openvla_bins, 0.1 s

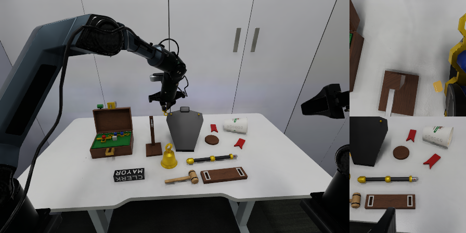R 309 -20 321, -13 17 98, 99 -8 15, 100. L -42 -40 691, -18 54 82, 94 -15 31, 13. Camera 505, 0 -88 -48

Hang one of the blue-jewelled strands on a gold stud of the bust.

128 128 128 128 128 128 255 147 137 130 135 143 145 0
